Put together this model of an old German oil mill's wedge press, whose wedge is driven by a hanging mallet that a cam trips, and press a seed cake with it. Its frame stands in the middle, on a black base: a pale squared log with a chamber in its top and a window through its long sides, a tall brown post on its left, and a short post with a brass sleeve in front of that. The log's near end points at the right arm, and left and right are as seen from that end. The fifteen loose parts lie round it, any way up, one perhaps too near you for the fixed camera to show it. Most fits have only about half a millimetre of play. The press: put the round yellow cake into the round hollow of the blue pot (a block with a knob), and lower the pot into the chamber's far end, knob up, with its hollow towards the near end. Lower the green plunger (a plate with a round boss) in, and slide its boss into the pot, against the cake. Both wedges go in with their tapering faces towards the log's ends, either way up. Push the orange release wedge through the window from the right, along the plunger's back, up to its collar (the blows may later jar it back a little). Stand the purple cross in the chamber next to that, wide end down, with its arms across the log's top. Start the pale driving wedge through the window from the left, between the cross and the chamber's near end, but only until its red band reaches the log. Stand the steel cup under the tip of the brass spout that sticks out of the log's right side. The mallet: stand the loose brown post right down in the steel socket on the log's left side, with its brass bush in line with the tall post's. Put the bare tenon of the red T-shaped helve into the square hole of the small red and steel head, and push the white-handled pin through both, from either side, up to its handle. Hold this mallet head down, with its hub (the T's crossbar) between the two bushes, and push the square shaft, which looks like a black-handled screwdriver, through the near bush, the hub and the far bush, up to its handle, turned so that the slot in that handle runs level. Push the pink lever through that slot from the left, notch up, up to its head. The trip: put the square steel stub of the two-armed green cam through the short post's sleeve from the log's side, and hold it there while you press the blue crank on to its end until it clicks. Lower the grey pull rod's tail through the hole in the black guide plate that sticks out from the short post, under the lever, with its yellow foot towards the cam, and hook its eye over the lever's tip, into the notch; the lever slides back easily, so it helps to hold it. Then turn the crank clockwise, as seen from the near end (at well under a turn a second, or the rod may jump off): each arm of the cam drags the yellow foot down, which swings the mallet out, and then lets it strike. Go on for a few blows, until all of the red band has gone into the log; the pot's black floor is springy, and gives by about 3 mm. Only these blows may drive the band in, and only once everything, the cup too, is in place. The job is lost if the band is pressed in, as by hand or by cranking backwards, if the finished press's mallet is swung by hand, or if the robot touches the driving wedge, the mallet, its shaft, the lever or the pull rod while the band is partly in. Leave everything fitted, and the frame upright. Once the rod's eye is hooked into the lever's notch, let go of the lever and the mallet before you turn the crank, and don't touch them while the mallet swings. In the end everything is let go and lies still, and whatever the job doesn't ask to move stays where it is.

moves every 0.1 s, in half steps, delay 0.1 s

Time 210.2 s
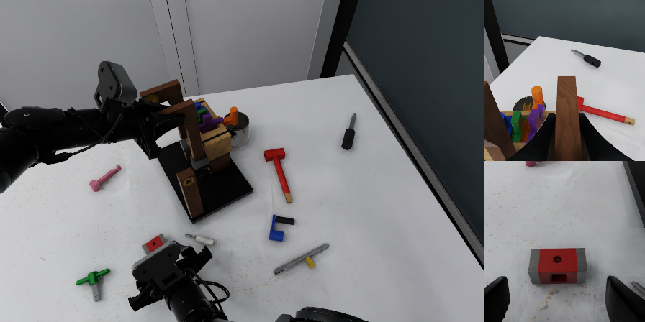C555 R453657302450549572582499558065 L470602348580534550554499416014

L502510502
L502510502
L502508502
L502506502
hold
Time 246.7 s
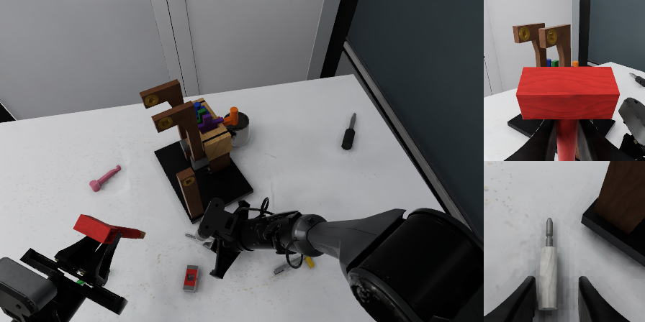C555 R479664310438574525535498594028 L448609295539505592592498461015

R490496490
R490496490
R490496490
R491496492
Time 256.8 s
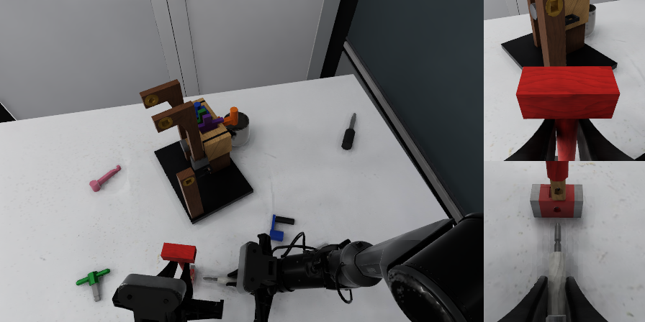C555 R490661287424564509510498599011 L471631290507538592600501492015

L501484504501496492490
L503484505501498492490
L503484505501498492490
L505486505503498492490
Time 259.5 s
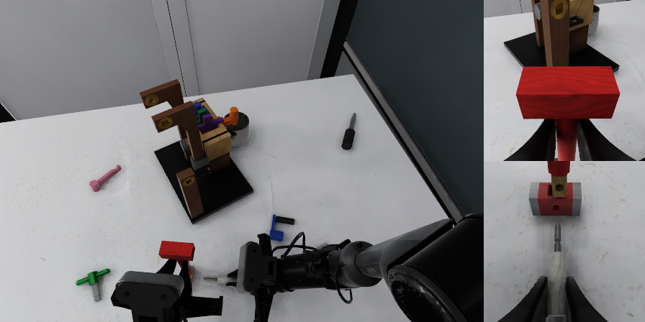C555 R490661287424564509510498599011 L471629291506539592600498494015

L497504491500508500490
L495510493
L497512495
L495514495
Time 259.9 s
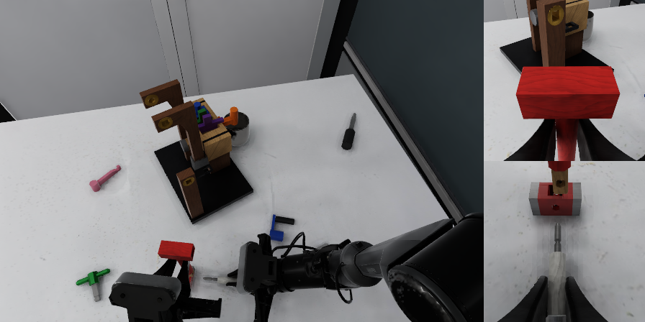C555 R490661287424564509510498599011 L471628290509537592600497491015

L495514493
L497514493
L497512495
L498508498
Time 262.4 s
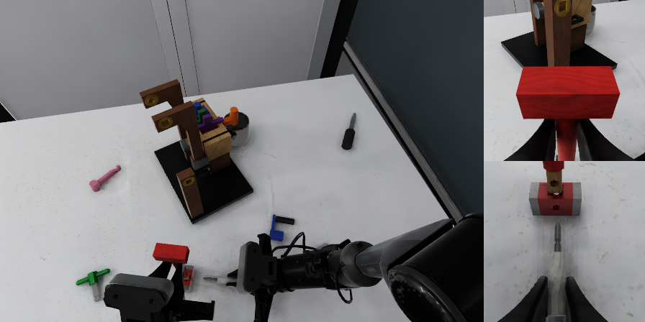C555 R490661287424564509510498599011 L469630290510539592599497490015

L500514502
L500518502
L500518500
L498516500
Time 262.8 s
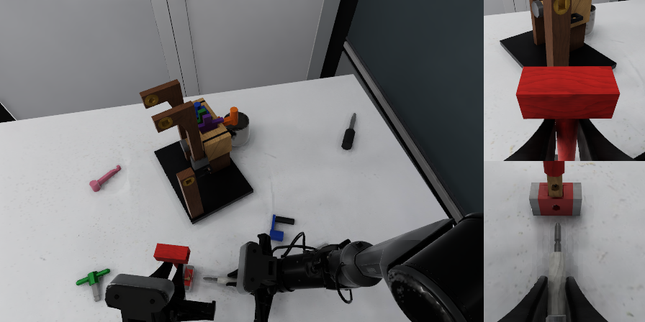C555 R490661287424564509510498599011 L469631290510538592599496490015

L496516499
L496514499
L496516499
L496516499
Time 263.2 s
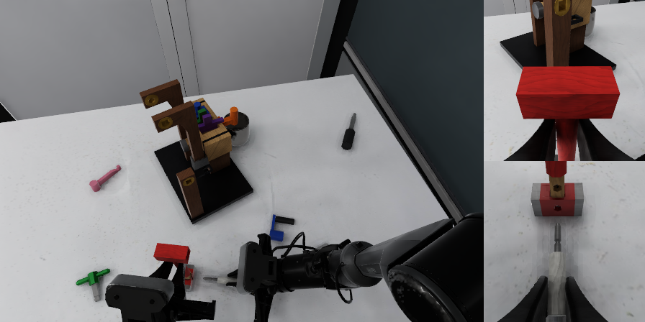C555 R490661287424564509510498599011 L469631290510538592599495491015

L496516501
L496514499
L498514498
L498514498
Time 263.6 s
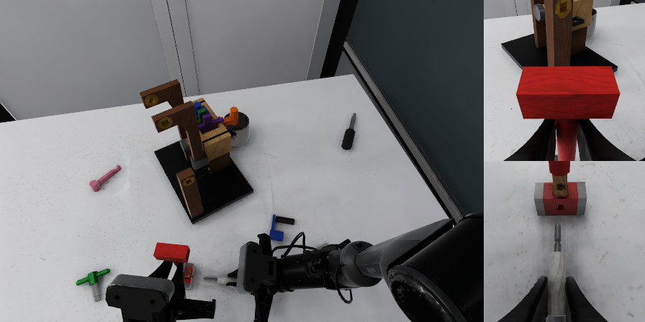C555 R490661287424564509510498599011 L469631291510537593600496491015

L498512498
L498512498
L501512496
L501512496
L500510498
L500510498
L500510498
L501510496
L501510496
L501510496
L498508500
L498502502498498502490
L498498502
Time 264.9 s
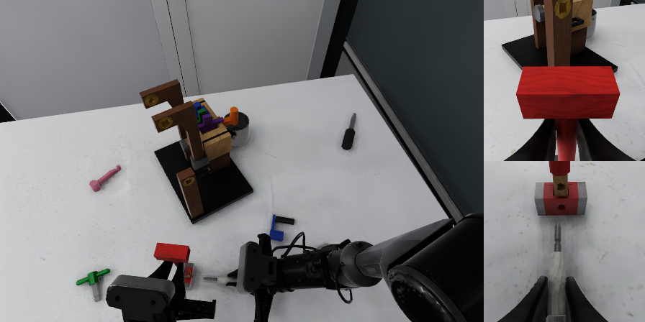C555 R490661287424564509510498599011 L469631291510536593600497491015

L495494503498496502490
L495492503496494501490
L493490505496494499490
L493492505
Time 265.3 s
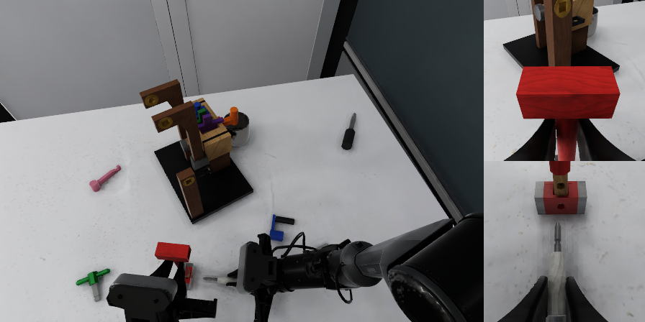C555 R490661287424564509510498599011 L469631291508537592600498492015

L495492503
L495494503
L496494501
L496496501
L496498501
L496498501
L496498501
L496502501
L496504501
L498504502
L498506502
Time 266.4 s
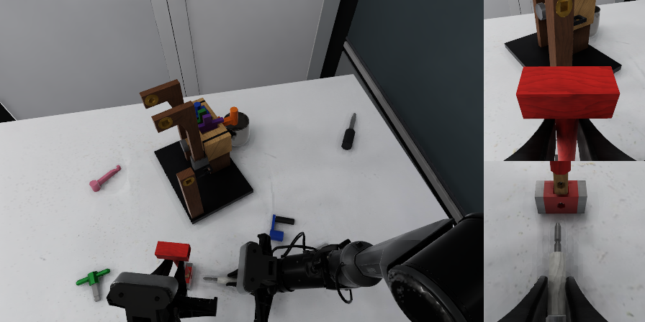C555 R490661287424564509510498599011 L469631291507538592600499493015

L500510500
L500512500
L500510500
L500510498
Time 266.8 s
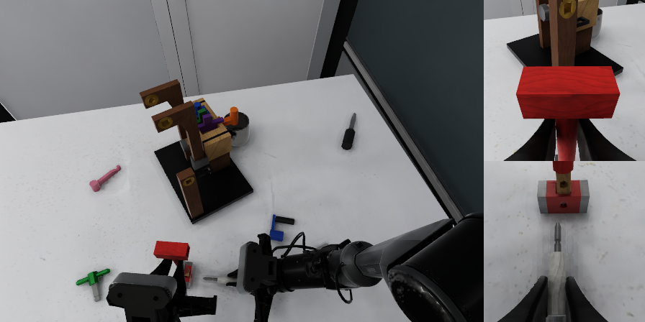C555 R490661287424564509510498599011 L469631291506537593600497494015

L500508498
L500510498
L500510498
L502510498
L500510498
L500510498
L500508498
L500510498
L500510498
L502508498
L500508498
L500504500
L500500500
L500496502
L499492504
L497488504
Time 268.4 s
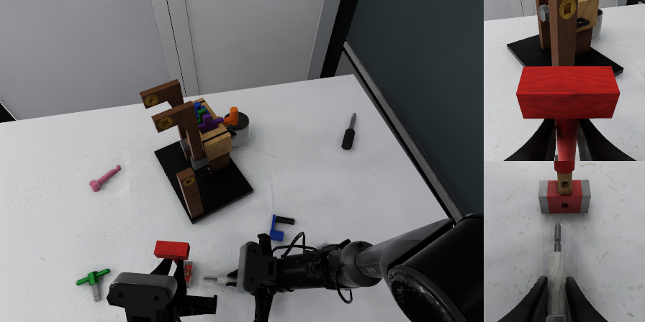C555 R490661287424564509510498599011 L469631292506537593600498494015

L495484505
L495484503
L498486502
L500486502
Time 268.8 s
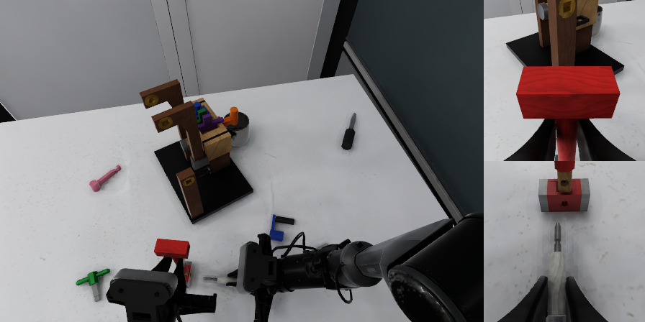C555 R490661287424564509510498599011 L469631292506538592600499493015

L500486502
L500486502
L500488500
L502488500
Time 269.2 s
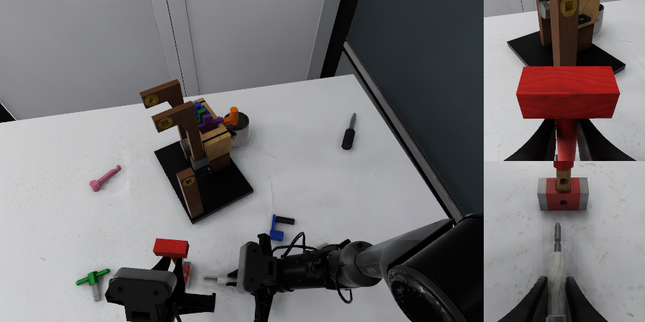C555 R490661287424564509510498599011 L468631292506540592600499494015

L504488501
L504486503505502497490
L504488503
L504490503
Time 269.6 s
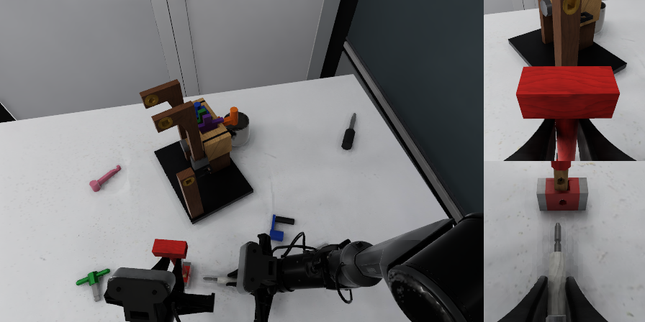C555 R490661287424564509510498599011 L468631292506540591600498494015

L502492502
L500492502
L500494502
L498496502
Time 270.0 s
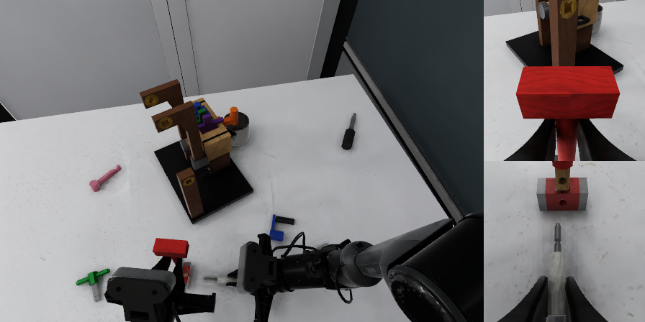C555 R490661287424564509510498599011 L469630292507540592600498493015

L498498502
hold
hold
hold
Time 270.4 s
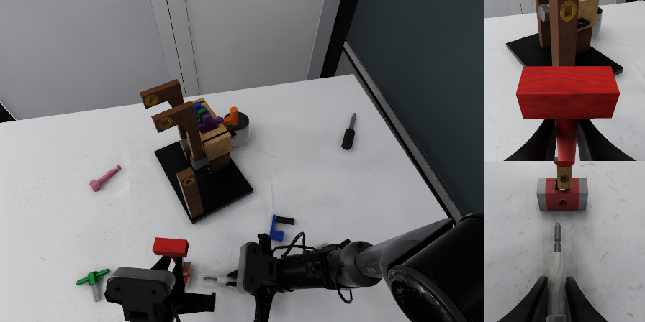C555 R490661287424564509510498599011 L469629292507539592600497494015

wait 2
L496502497
L495504493502500500490
L495502495
hold
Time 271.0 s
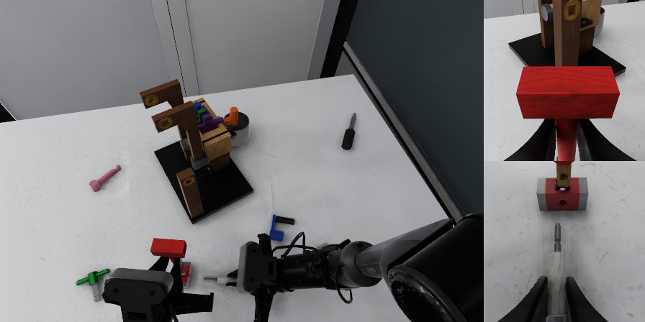C555 R490661287424564509510498599011 L467630292506538592600498494015

L505500497
L505500497
L505500497
hold
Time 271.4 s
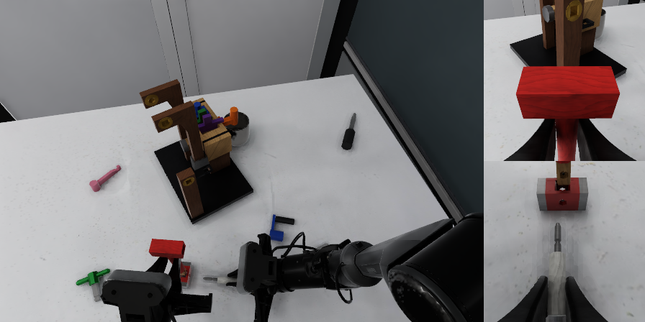C555 R490661287424564509510498599011 L467630292506538592600498494015

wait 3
L500502500
L500504502
L500504502
L498506502
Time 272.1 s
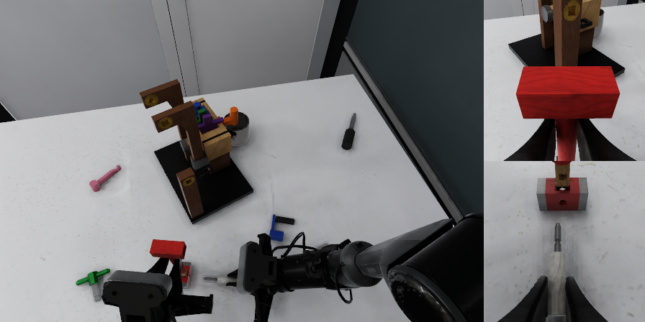C555 R490661287424564509510498599011 L468630292507538592600497494015

L498508502
L496510501
L495510503
L495512503497500504490
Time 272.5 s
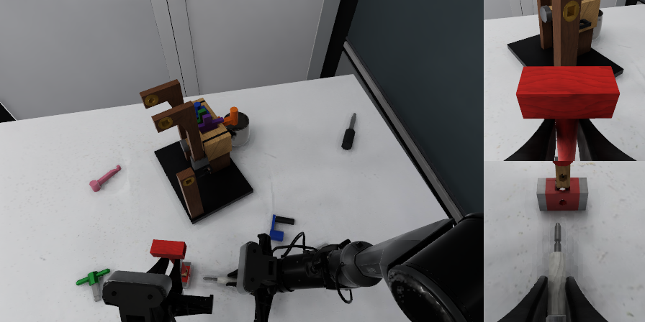C555 R490661287424564509510498599011 L468630291507537593600496494015

L495514503
L498516502
L498520502
L498520502
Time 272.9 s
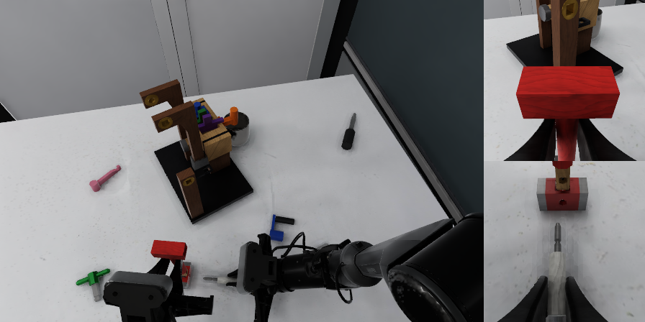C555 R490661287424564509510499599011 L468630291508537592600497493015

L498516502
L496516501
L496516501
L496516501
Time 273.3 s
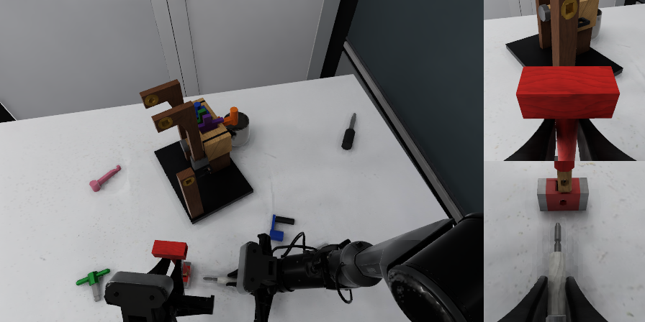C555 R490661287424564509510499599011 L468631292508537593600497493015

L496516499
L496516499
L496514499
L496514499
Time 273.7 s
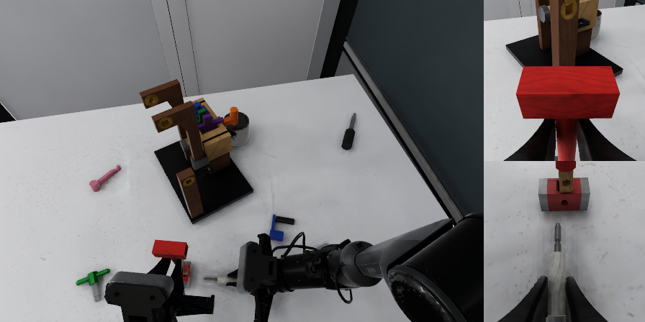C555 R490661287424564509510499599011 L468631292508536593600497493015

L496514499
L496512497
L496512497
L496512497
L498512498
L498510498
L498510498
L498510498
L498510498
L498510498
L498510498
L498510498
L498506498
L498502500
L498496500
L498492502497498504490
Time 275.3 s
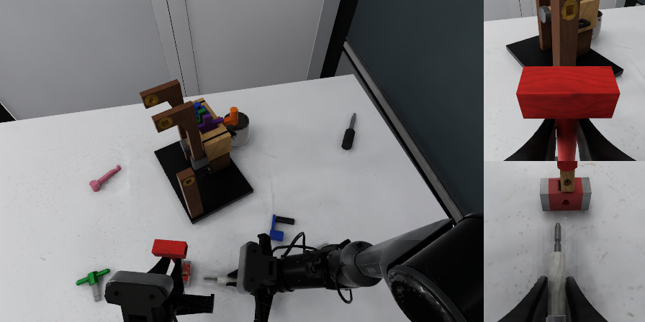C555 R490661287424564509510499599011 L468631292508536593600497493015

L498488502
L496484501
L496486499
L498488500
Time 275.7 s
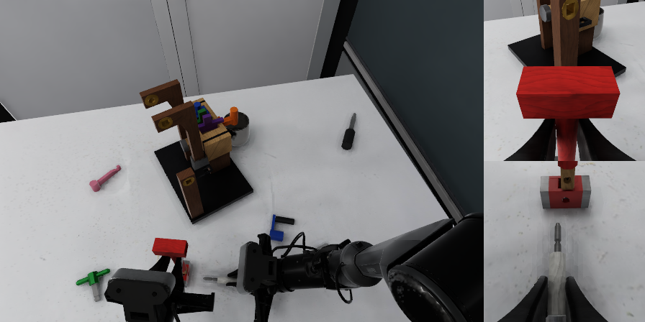C555 R490661287424564509510499599011 L468631293506538592600499494015

L502488498
L502486498
L502486498
L502488498
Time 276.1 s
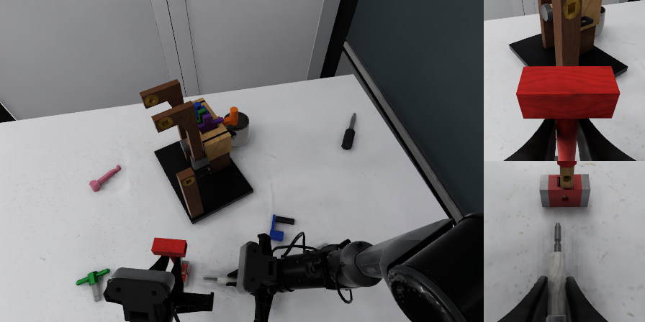C555 R490661287424564509510499599011 L468631293506538592600500494015

L502488500
L504488501
L504488501
L504490501
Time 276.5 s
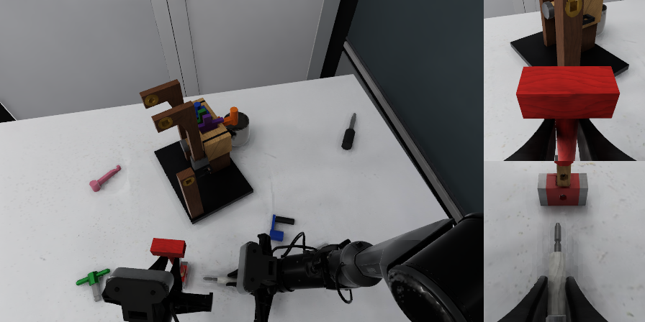C555 R490661287424564509510499599011 L467631292505539592600500494015

L504490503
L504490503
L504490503
L504492503
L502492502
L502492502
L502492502
L500494502
L500496502
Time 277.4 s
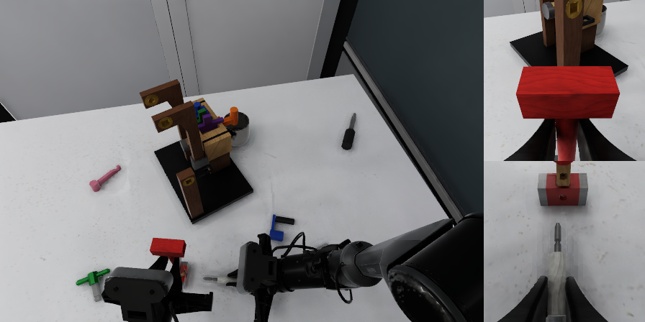C555 R490661287424564509510499599011 L467630292506539592600499495015

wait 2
L496498501
L494500501502498502490
L492500499
L490502498
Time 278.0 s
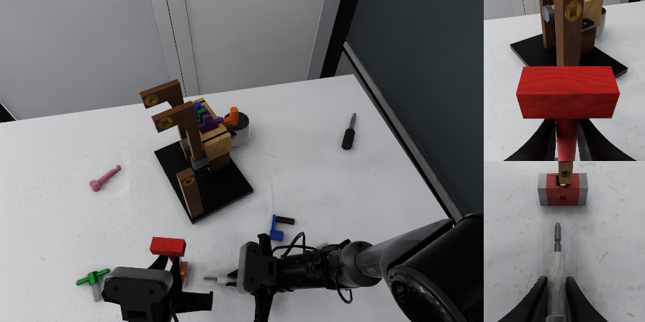C555 R490661287424564509510499599011 L467629292505538592600499495015

L492504499
L492506499
L492506497
L494506497
L494506497
L492506499
L494506499
L496504499
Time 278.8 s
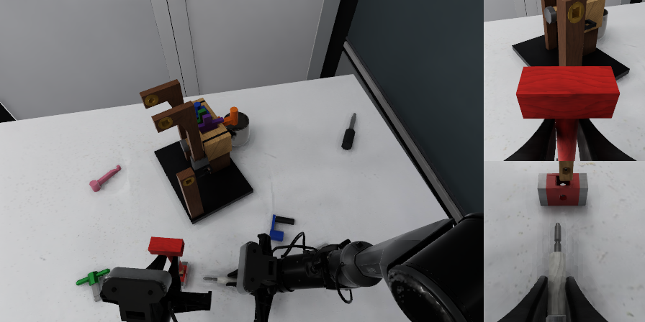C555 R490661287424564509510499599011 L467629292505538592600499495015

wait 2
L500502498
hold
L501502496498500502490
L501504496
L501506496
L502506498
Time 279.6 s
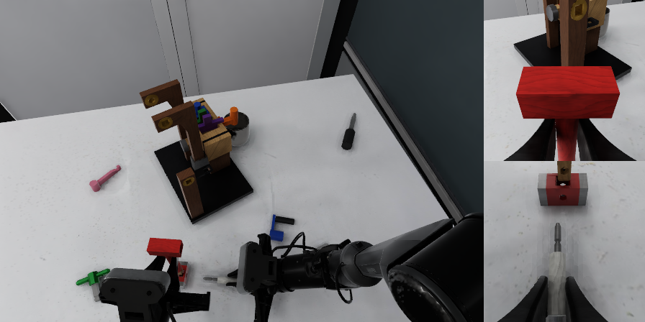C555 R490661287424564509510499599011 L466630292504538592600499495015

L502506498
L502508498
L502508498
L502510500
L502512500496500501490
L502512500
L502512500
L504512499
L504512499
L504510499
